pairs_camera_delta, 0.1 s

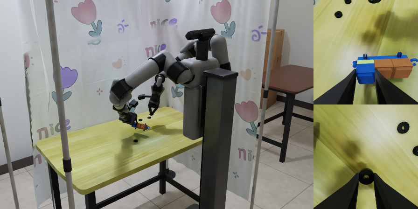R -33 55 2056, -23 91 35, 10 -33 94, 24. L -139 112 1938, 37 45 81, 84 21 -50, 30. Camera 848, 0 -94 -34

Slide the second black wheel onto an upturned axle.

R: position x=-23 y=+9 z=-28 rotation rx=+0.8 ry=-0.5 rz=-0.3 grip=-24 | L: position x=-20 y=+4 z=+5 rotation rx=+7.8 ry=-2.2 rz=-5.6 grip=-30
